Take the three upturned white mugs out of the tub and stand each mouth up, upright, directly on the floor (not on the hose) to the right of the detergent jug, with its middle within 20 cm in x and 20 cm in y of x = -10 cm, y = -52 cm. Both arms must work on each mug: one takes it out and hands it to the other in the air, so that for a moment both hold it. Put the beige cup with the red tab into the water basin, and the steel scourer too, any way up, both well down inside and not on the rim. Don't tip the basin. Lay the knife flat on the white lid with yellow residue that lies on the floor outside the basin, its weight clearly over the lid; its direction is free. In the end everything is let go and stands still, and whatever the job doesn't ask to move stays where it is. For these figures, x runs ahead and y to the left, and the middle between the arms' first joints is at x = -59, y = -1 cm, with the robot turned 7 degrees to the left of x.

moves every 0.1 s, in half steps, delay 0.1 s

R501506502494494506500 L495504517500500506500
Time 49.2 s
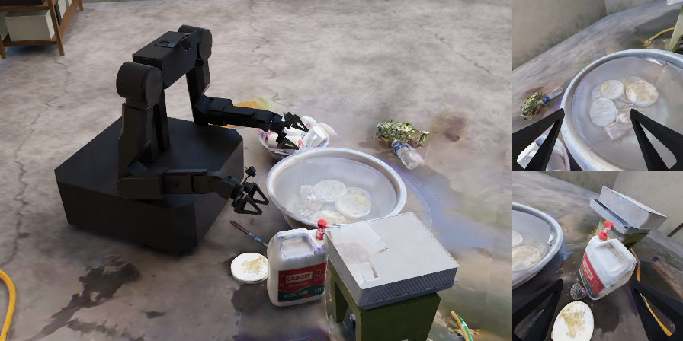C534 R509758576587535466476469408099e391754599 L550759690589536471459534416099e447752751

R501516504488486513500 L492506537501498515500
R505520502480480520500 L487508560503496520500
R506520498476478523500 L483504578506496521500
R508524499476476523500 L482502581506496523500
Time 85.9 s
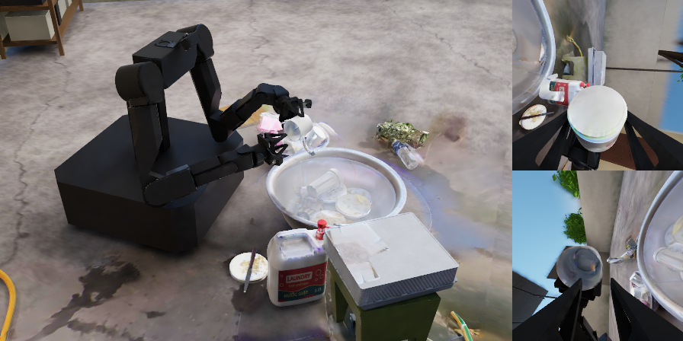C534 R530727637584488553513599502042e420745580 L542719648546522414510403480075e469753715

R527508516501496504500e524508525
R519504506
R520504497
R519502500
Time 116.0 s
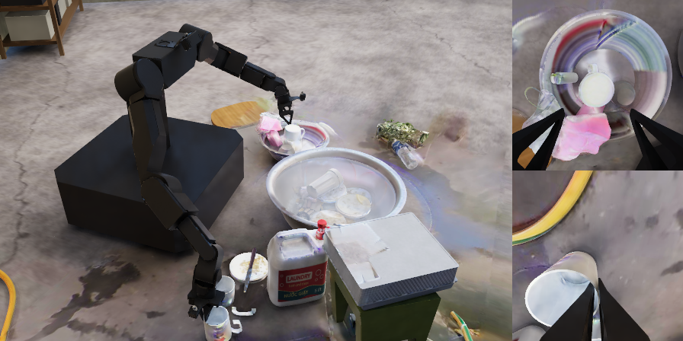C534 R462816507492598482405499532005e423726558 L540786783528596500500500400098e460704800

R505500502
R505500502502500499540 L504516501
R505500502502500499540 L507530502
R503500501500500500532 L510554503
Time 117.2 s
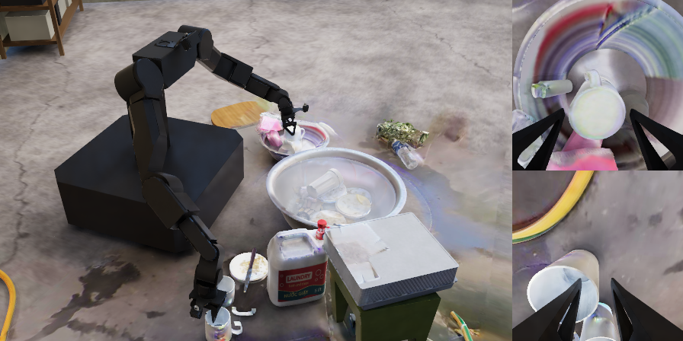C534 R463816508493598482405499532044e424726558 L545801784529596500500500400098e465714792

L503514501
L504518499
L499520498
L500518500
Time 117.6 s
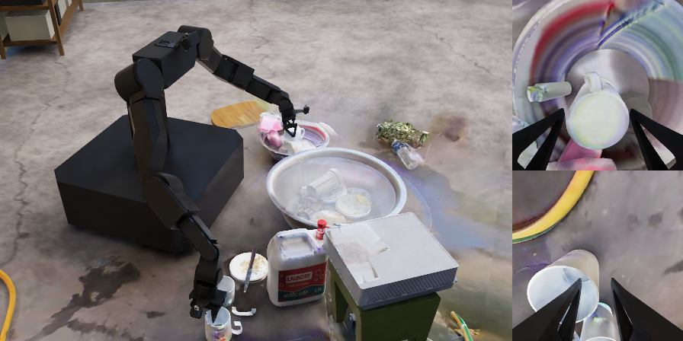C534 R463816508493598482405499532044e424726558 L546804784529596500501500400098e467716791

L501512502
L498506501
L496504501
hold
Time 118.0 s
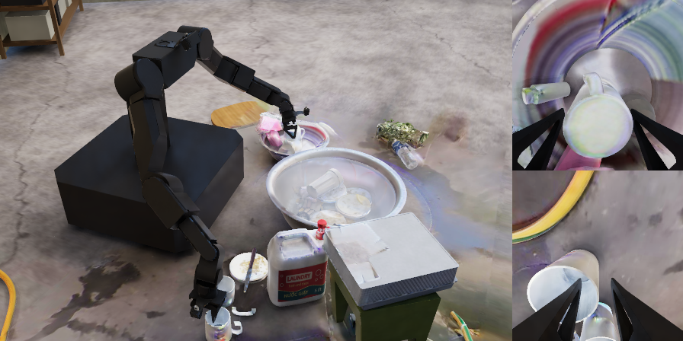C534 R463816508493598482405499532044e424726558 L546806784529596500501500400098e468717790

L496502501
L496502499
L497502499
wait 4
L498500501501502502460
L500500500500502500460
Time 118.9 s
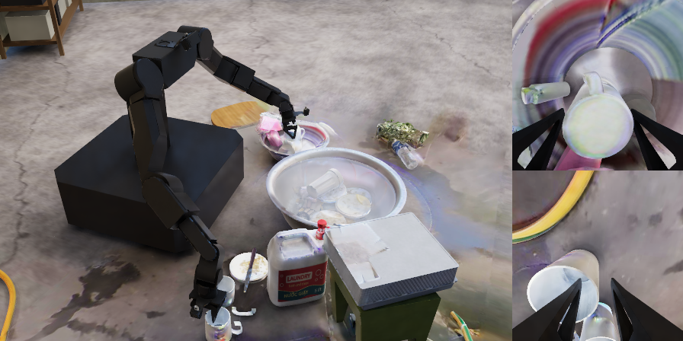C534 R463816508493598482405499532044e424726558 L546806784528596500500500400092e468717790

L501498502500500500460
L501498504500500500460
L501498504500500500460
L501498502500500500460
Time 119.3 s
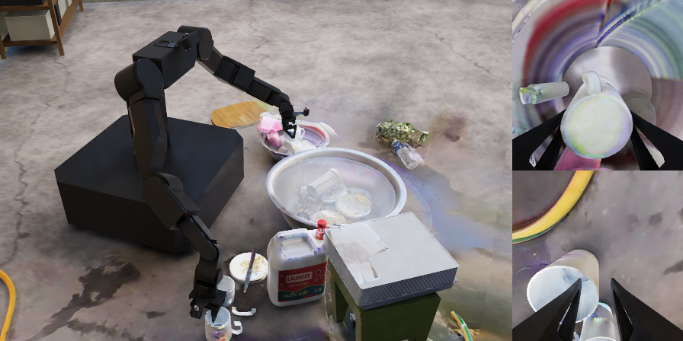C534 R463816508493598482405499532044e424726558 L546806784528596500500500400083e468717790

R500470500 L501482504
R500442500 L501466504
R517412505497490491500 L502438499
R533396522498484482500 L504412501
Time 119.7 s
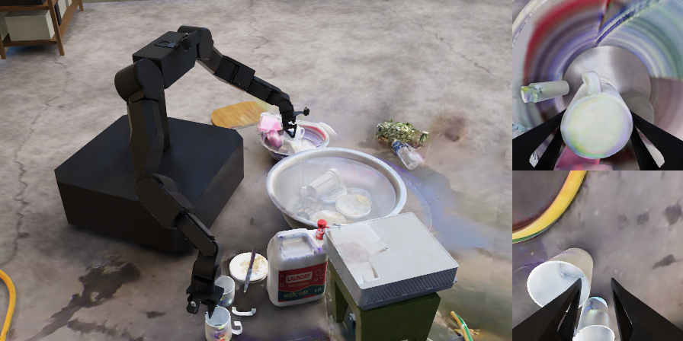C534 R461810509491598484406497534044e418727557 L546804783526596500501500400083e467715791

R548410551501474472500 L508402493494506496490
R554426572505470466500 L512404479488508496490
R548438574506472468500 L511430466480510499490
R538444565504476471500 L510452458475512501490
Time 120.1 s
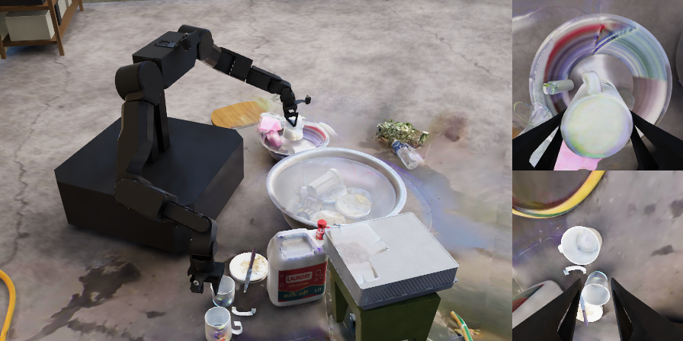C534 R466796519509599488403511520044e403727556 L547789782527596494499494400083e465708796

R533450550504482475500e462510514 L507470466477510502490
R528452549503482478500e467512514 L511476471478508499490
R530452555503482478500 L518474472475506501490
R529458558505482479500 L519478476477504500490
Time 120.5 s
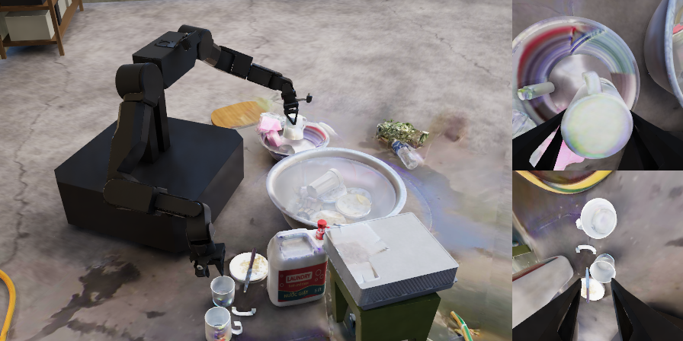C534 R471787529525597493404526509044e394728558 L547784773522594475491476403083e465707797

R530456559506482476500 L518480474477504500490
R530452561506482476500 L511484464471506502490
R525454559507482478500 L514488461473504501490
R528452560506482476500 L509486461475504502490
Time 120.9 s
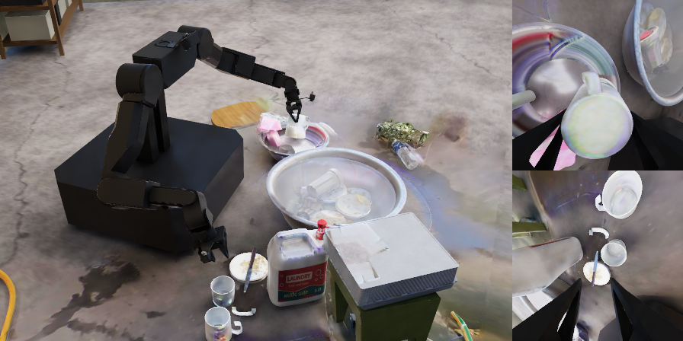C534 R475779539539592500408539499044e388729560 L549780767519589458486460409083e467708795

R526452561506482476500 L505480454475506501490
R527454563507482478500 L505480454477506500490
R527454565507482478500 L502480453477504502490
R527450565508482476500 L501478451477504502490
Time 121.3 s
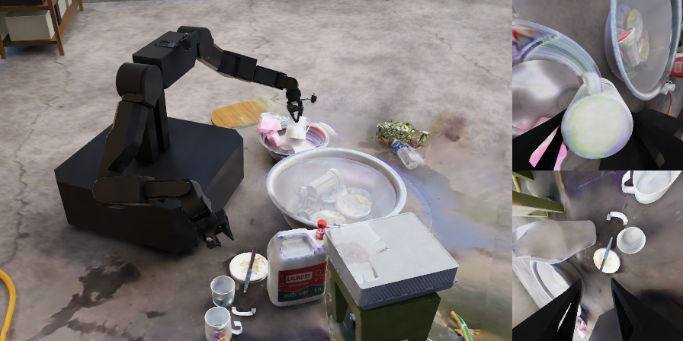C534 R479769549550586509415551490044e385729561 L549778758515581444484446417083e469711793

R525452563509482478500 L501476451478506499490
R525450563507484478500 L500472447480506499490
R527448565507484478500e504522522 L498470446480504499490
R526448567509482478500 L496468442480506497490
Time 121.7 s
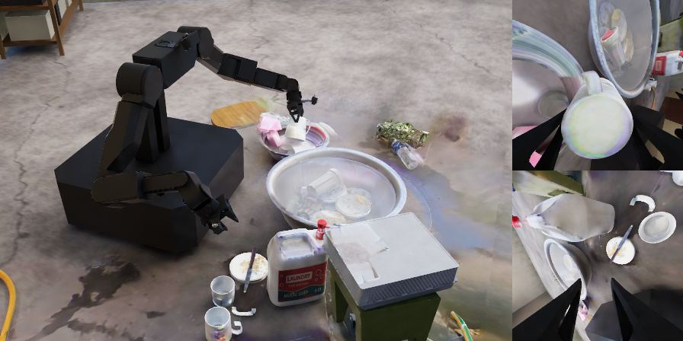C534 R483760560560578519424563483044e383731563 L548775751511574434483436425083e469714791

R527450563506482476500 L490468438482508498490
R525448559506482476500 L486470437483508500490e498502501
R522458556508486480500 L486470443484508497490e499496503
R523460558508486480500 L477474442487510500490
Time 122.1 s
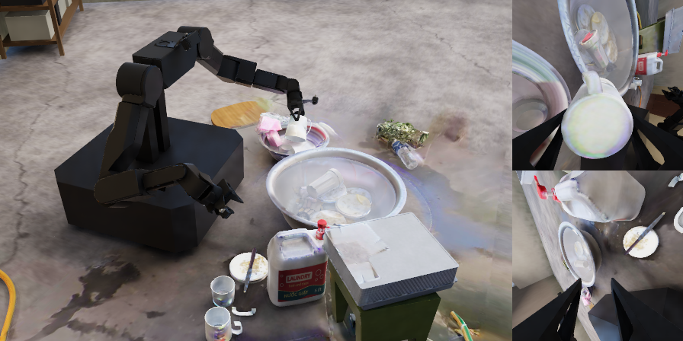C534 R487751570567568529436573477044e384734566 L547769741510565425481427434083e469716790

R527456563509484478500 L477466436484508502490
R530452566509482478500 L473462425483510500490
R530452566509482478500 L468466422481508500490
R534450566506482476500 L462468418481508500490
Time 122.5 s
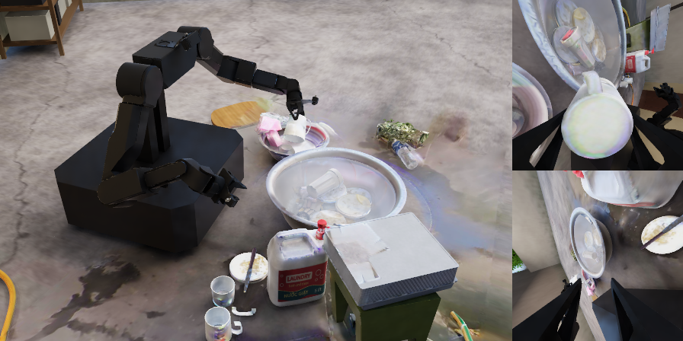C534 R491744581571558540448582475044e386737569 L545763730507558419479421442083e469716790

R534454571508482476500 L463468420481510500490e494510496
R535456574508482476500e539532533 L465464421481510500490e498508494
R534458571509482478500 L467470425485510501490
R536458570506482476500 L470464422481510500490
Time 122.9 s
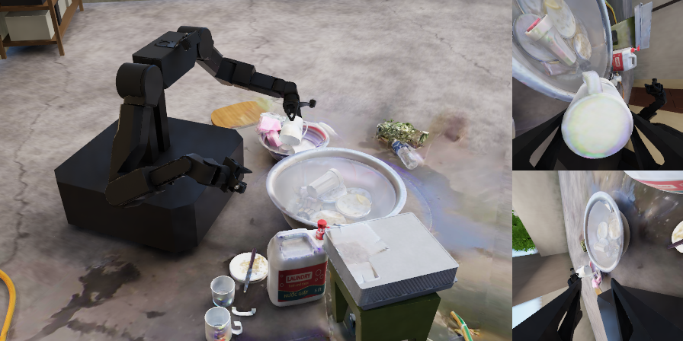C534 R496737593574545551464589473044e391741573 L540758717504549413479415451083e468719788

R535462568506482476500 L468464416479510501490
R534462571509482478500 L474464416479510501490
R535464573510482480500 L478458414478510497490
R536468570508482480500 L480458416478508497490
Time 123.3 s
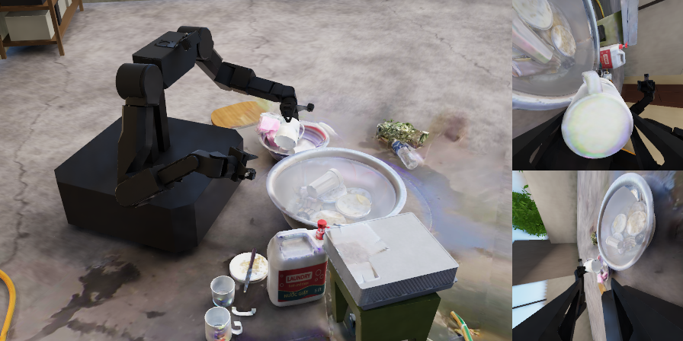C534 R501730605573532561481594473044e397745578 L536754704499539408479410462083e468723785

R538470569508482480500 L477462417478508499490
R543480565509486484500 L480464416478510499490
R546486564509488488500e557520541 L482462415477510500490
R545498554504494494500 L485464416477508500490
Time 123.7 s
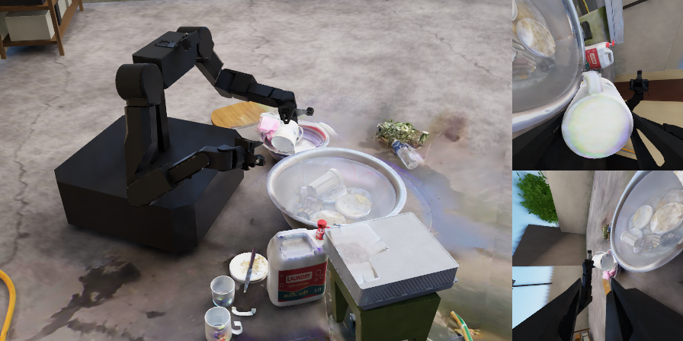C534 R507725618569521570496597475044e405748582 L533750690495528404478406474083e470730778

R545502543 L485468418477508500490
R529506521 L487470417477510500490
R517500511 L492474418475510502490
R510498503 L497482420475508502490e512542428
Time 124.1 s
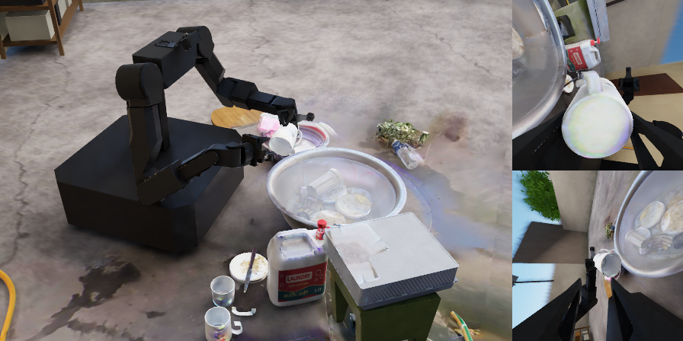C534 R512725624568519571498597476044e411750586 L531745674489514402478403489083e473736768

R510498503 L498490424478506504490e509540425
R510498503 L499488422476506504490
R510498503 L502488429480506503490
R508498504 L503492454488504502490
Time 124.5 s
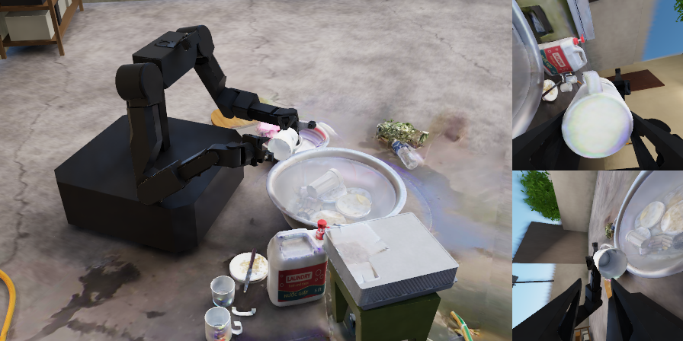C534 R513725624568518571498597476044e411750587 L531742660484498401479402505083e475743755

R505498502 L501494461490504501490
L500494464488504502490
L500492458486504503490
L497492461488504502490
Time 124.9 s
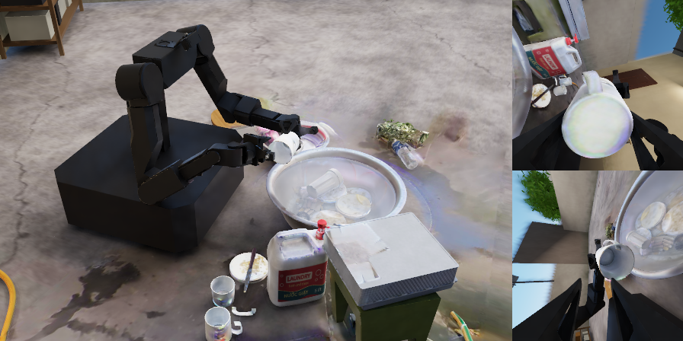C534 R513725625568518571498597477044e412750587 L531742652482492402480403512083e477745747

L501494478494502502490
L503492484494500502490
L500492483494502500490
L499492479492502501490
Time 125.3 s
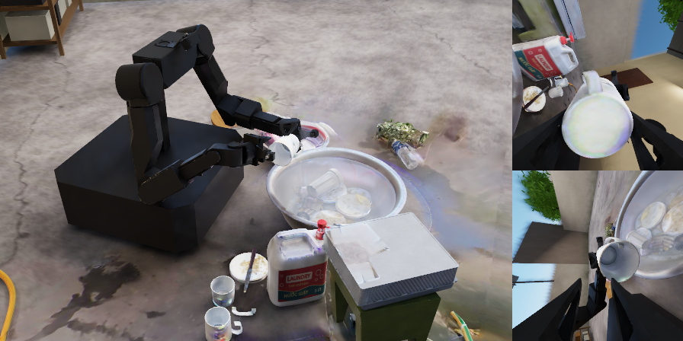C534 R513725625568518571499597477044e412750587 L531742648481488403481403515083e478746743

L498490477492502503490
L500490481492502503490
L500490481492502501490
L500492487
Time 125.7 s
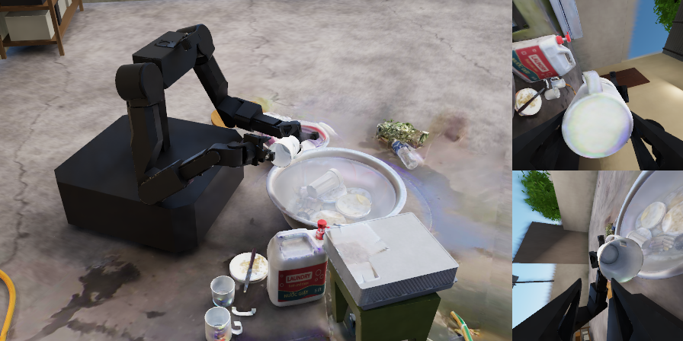C534 R513725625568518571499597477044e412750587 L531741645480485403482404519083e478747740

L499494492
L499494496
L499492496
L499492496
